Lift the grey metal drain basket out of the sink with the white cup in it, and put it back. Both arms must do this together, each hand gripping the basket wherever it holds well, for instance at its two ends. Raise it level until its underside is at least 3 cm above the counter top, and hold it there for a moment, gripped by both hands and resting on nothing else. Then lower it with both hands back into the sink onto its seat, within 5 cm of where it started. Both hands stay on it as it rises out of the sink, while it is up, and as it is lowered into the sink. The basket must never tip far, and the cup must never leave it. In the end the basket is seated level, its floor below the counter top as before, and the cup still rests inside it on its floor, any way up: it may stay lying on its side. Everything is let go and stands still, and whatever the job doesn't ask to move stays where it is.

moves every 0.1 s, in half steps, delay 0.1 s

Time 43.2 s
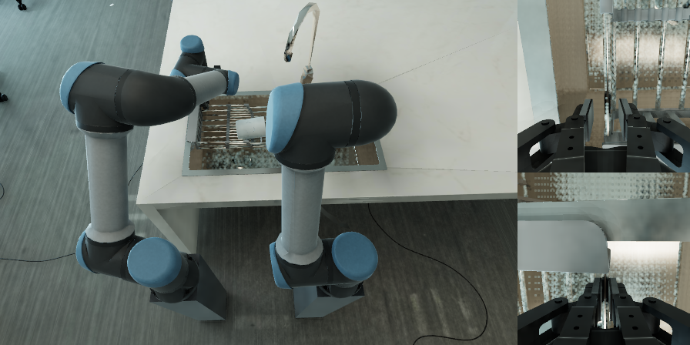C561 R515757423500599512501512401007 L443753470500600500501500400025

L502512498
L502514498
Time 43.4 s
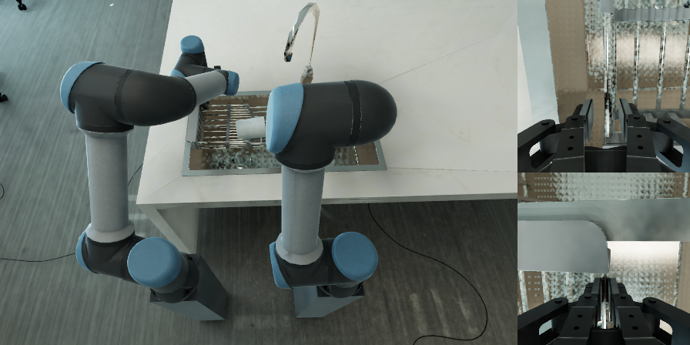C561 R515757423500599512501512401007 L443753470500600500501500400025

L502514498
L502514498
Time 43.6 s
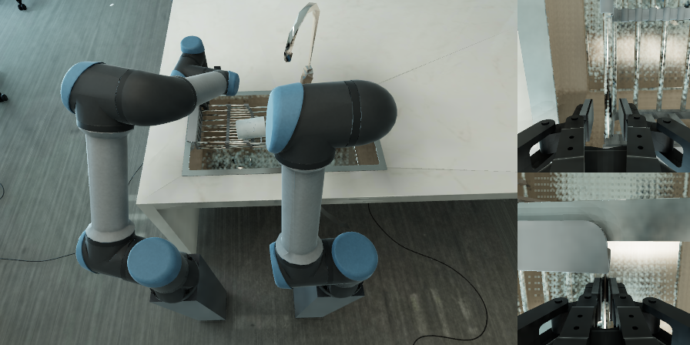C561 R515757423500599512501512401007 L443754470500600500501500400025

L501514496
L501514496
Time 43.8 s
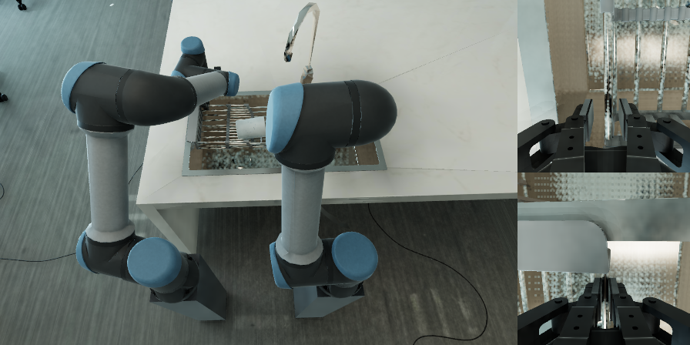C561 R515757423500599512501512401007 L443754470500600500501500400025

L501512496
L502510498498502500476
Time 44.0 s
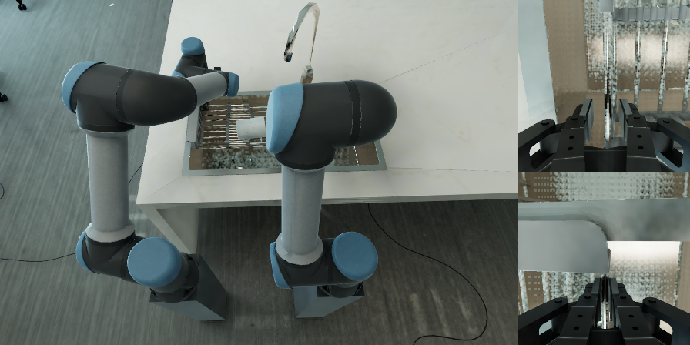C561 R515757423500599512501512401007 L443755470500600500501500400025

L502508498498502500476
L502506498500502500476
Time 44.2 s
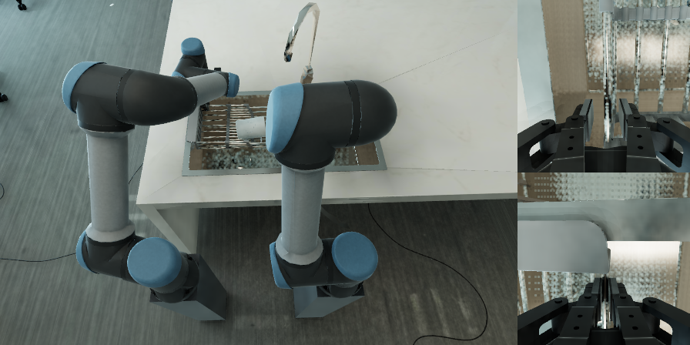C561 R515757423500599512501512401007 L443755470500600500501500400024

L502504498
L502504498500502500490
